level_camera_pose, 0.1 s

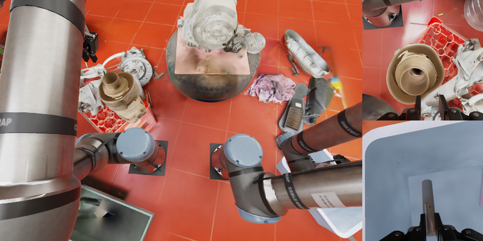R 597 846 116, 28 93 23, 35 13 -93, 14. L -314 380 406, 0 100 0, -99 0 16, 26. Camera 737, -3 91 42, 100 4 0
R649711279528593523535513407014 L422595351500600500401500516026

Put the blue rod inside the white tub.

R649724279528593523535513407000
